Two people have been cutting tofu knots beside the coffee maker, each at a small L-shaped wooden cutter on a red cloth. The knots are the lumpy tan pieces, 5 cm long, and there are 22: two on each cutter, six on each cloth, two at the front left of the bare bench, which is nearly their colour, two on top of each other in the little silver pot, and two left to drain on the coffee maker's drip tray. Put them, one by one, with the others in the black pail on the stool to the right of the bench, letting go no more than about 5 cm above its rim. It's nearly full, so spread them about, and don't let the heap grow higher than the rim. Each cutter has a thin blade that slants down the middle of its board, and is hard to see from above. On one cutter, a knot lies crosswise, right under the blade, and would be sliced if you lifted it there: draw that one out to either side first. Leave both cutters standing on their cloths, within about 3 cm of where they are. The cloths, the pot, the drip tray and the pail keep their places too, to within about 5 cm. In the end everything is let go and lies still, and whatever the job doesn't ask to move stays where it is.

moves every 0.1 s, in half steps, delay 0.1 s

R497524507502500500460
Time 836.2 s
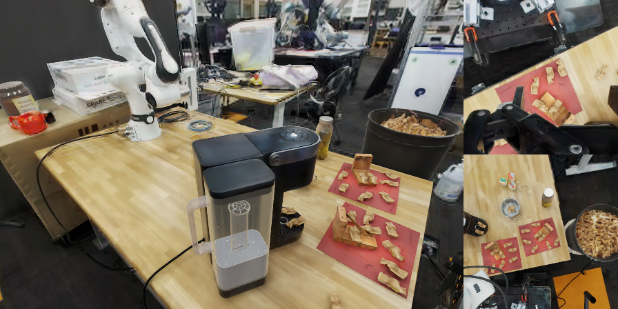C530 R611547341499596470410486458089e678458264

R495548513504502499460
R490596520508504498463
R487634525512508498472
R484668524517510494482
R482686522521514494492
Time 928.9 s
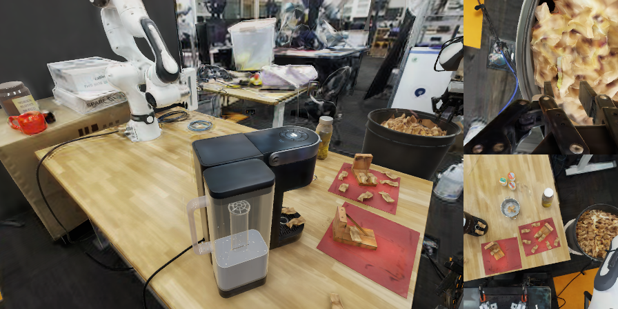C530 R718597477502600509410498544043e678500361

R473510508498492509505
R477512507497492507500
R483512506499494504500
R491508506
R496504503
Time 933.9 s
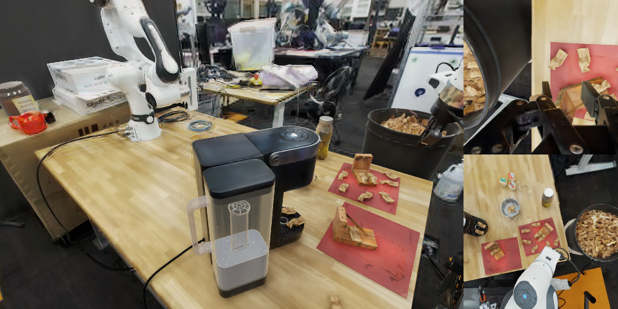C530 R649589413511590542449541424038e659454308

R424488438517440464500
R408490421519428453500
R395494403521420441500
R389494396523416432500
R387492394524416428500
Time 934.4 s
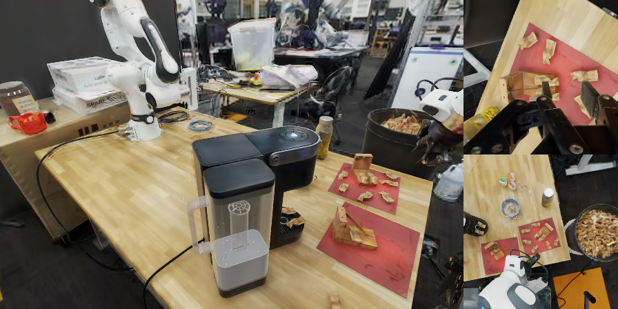C530 R633594392514585552501552415038e656452300

R384490393526418427500
R384492393524420426500
R382496393519422425500
R377504394515428425500
R368512392514432428500
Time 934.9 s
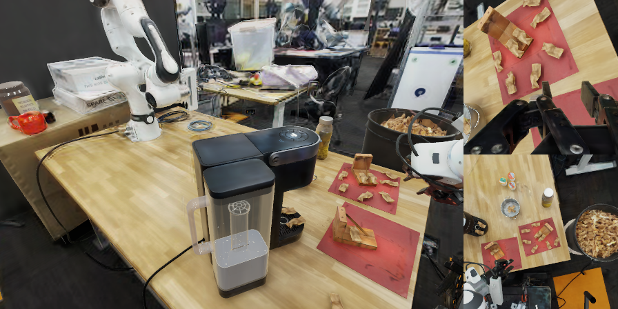C530 R615597367521570568562544435038e649452290

R356530393508440431500
R342552387503446434500
R331578400498454439500
R326604407495464446500
R343626440491476455500e295626658
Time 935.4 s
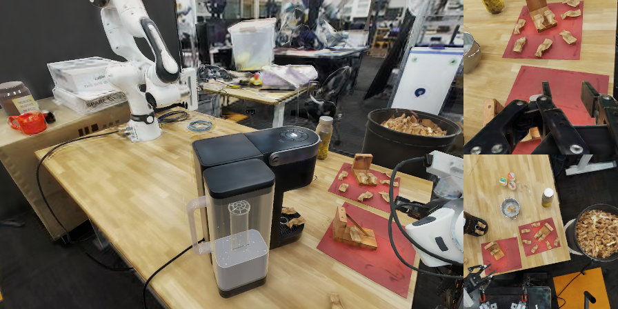C530 R596600348520554582593516467038e633457297

R363642469490484461500e307642637
R396628503492490471500
R420608526494492481500
R436574527496496491500
R443544520
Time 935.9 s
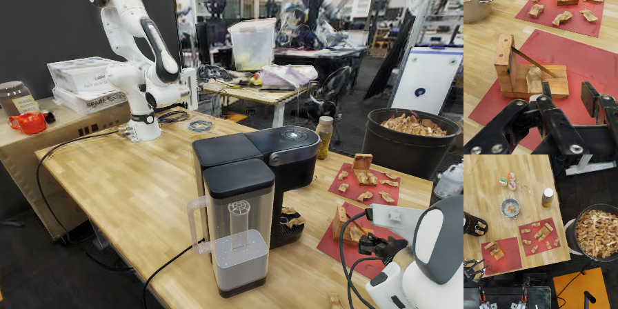C530 R586619346525553581596496473038e611471314

R443522510
R442512506
R444510505499494504500
R446510505499496504500
R454510503
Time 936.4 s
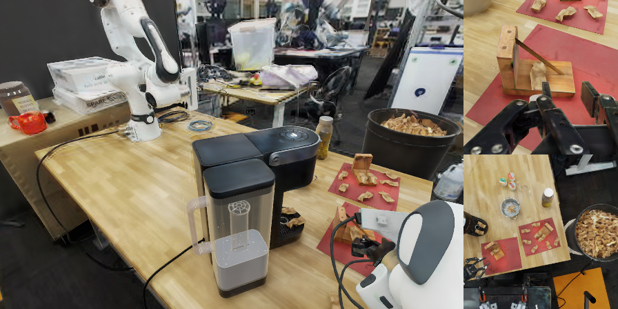C530 R583620347524553581597495474038e608475317

R465510501
R479508498
R491504498
hold
R502496498
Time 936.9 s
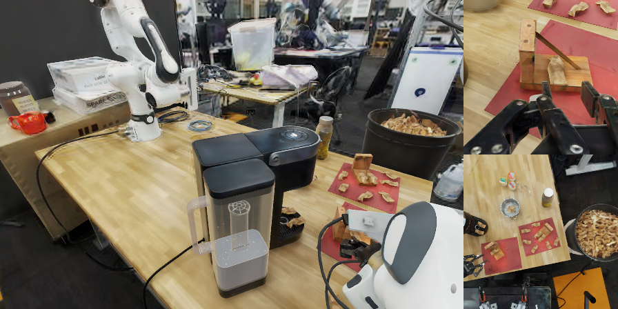C530 R578622347524553581597496475038e607477318

R504494499
R504494501
R504496501
R504496501
R504496501
R504496501
R504496501
R504496501
R504496501
R504496501
R502496502
R502496502
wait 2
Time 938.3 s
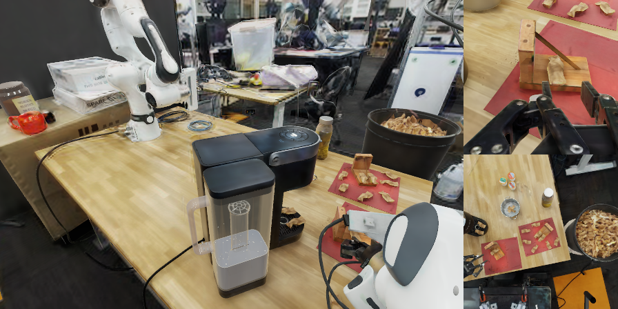C530 R579621347524553581597496475038e607477318

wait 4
R500506502
R500508508
R501510514
R502514518
R500516520
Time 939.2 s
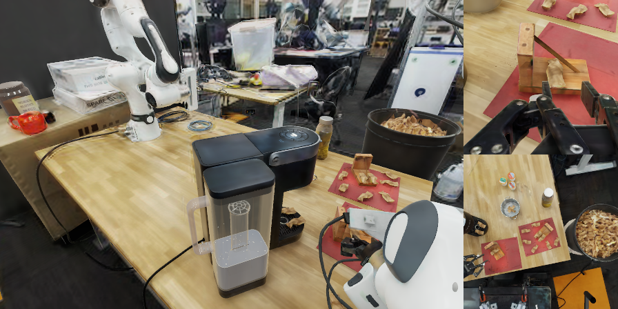C530 R579621349524553582597496474038e607477318

R502520520
R502522520500498500500
R502526518
R500526512
R500530512
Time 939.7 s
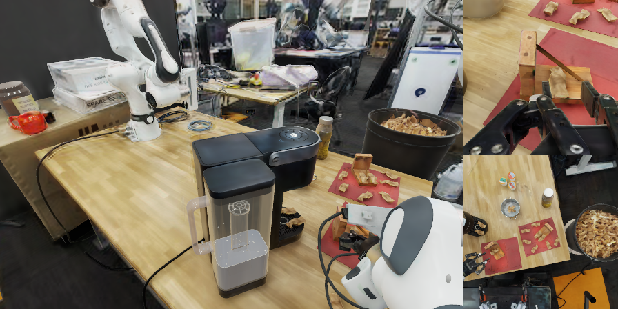C530 R580621352523552582597496475038e608477319

R502532512
R503534514
R503536516
R504536518
R502536518
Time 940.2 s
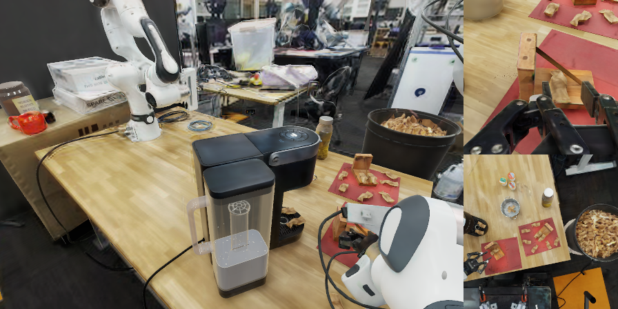C530 R581622354523551583597496476038e608478320

R501536516
R499536516
R499538516
R497536515
R496534511
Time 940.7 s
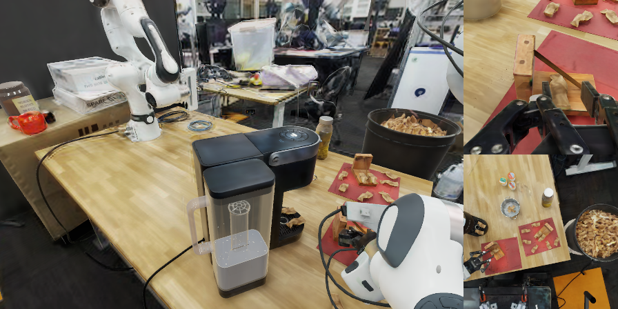C530 R582624357523551583597496476038e607479322

R493532507
R493530504
R494528501
R494528501
R494528501
R494528501
R494528501
R494524501
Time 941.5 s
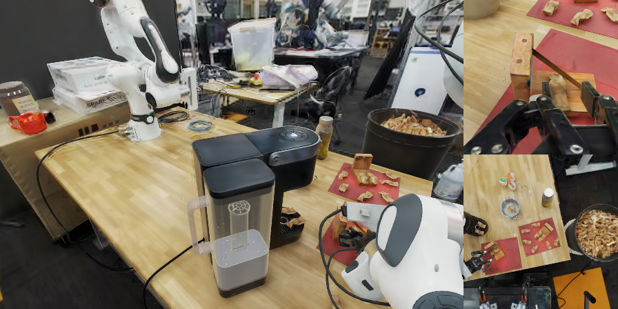C530 R582626357523552582597496476038e607480323

R494518501
R494510501
R494502499
R496498499
R498494498
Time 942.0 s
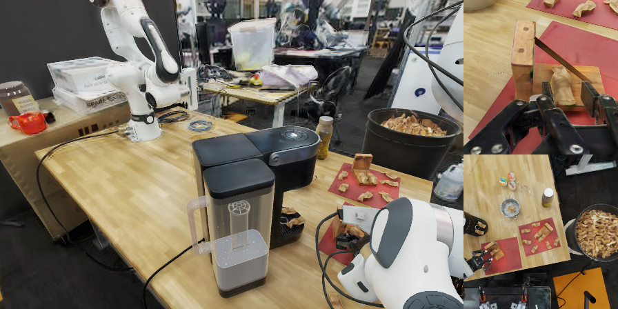C530 R582629358524553581597496475038e606482324

R500494498
R500494500
R502494500
R502494500
R502494500
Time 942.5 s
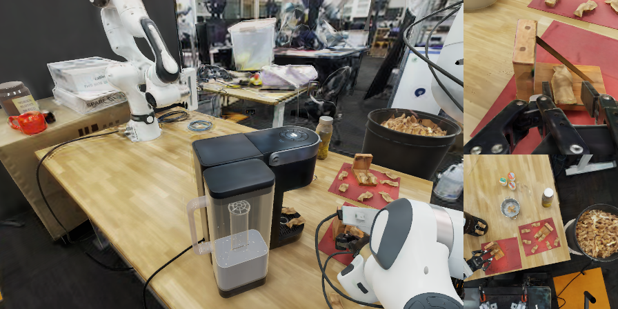C530 R581628358523553582597496475038e606482324

R502494502
R502494502
R502494502
R502494502
R502494502
R502494500
R502494500
R504496499
R504496499
R504498497
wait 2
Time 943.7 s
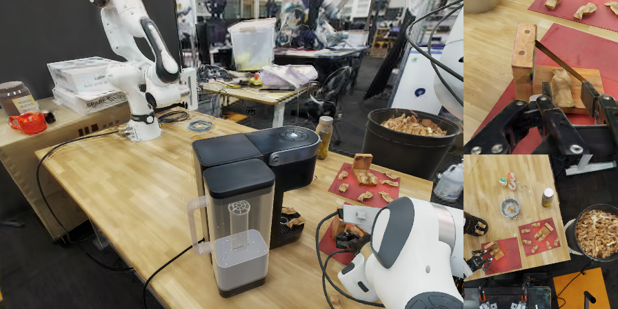C530 R582628358523553582597496475038e606481324

hold
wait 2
R500502498498500498462
R500502498498500498462
R500502498498500498465
R500502498498500498475
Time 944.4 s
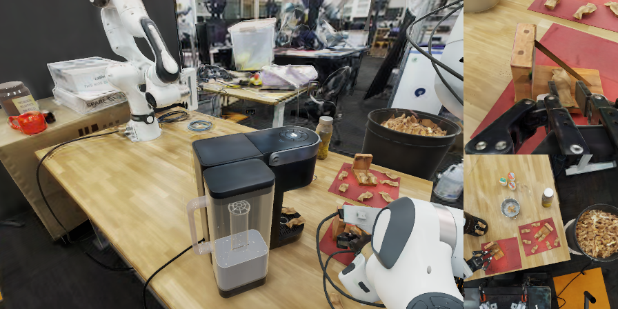C530 R582628358523553582597496476016e606481323

R500502500498500498484
R500502500498500498486
R500500500500500498486
R500500500500500498486
hold
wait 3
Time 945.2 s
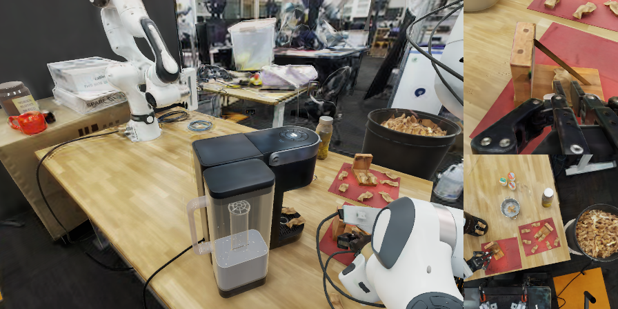C530 R582628357523553582597495476014e606481323

R493498487
R489496474
R484496460
R480498453
R480496451
